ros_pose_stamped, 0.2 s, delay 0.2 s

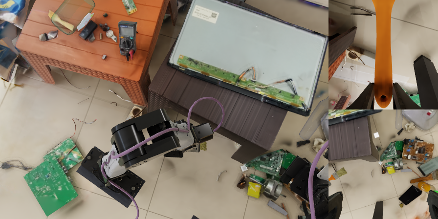R 271 -244 276, 45 0 -89, -1 -100 -1, 90. L 200 108 -84, 0 24 -97, -86 -50 -13, 19. Camera 53 29 1021, 21 14 -97, 56 -83 0
right_pose: {position: {x: 0.2711, y: -0.2441, z: 0.2759}, orientation: {x: -0.973, y: 0.006, z: -0.230, w: 0.003}}
right_gripper: {position: 0.0896}
left_pose: {position: {x: 0.1997, y: 0.1077, z: -0.0843}, orientation: {x: -0.865, y: 0.487, z: 0.061, w: 0.107}}
left_gripper: {position: 0.0185}

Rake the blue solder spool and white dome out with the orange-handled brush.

left_pose: {position: {x: 0.2002, y: 0.0450, z: -0.1206}, orientation: {x: -0.977, y: 0.194, z: -0.085, w: 0.016}}
left_gripper: {position: 0.0148}
